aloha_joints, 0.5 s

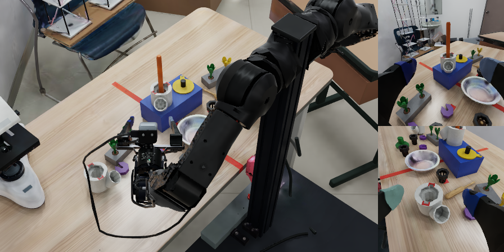R joints -8 61 -34 57 0 35 76, 194 -226 136, 44 85 -30, 89 -46 3, 83. L joints -4 -60 49 75 -30 -19 -65, 259 173 216, 66 -74 12, -74 -67 -2, 89. Camera -372 735 1126, 45 -50 -74, -74 -67 0
[-0.076, -1.055, 0.859, 1.303, -0.531, -0.335, -1.133, 0.89, -0.141, 1.065, -0.591, 0.996, -0.002, 0.605, 1.331, 0.83]

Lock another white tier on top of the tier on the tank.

[0.036, -1.079, 0.843, 1.239, -0.546, -0.303, -1.385, 0.90, 0.001, 1.073, -0.767, 0.936, -0.040, 0.616, 1.269, 0.83]
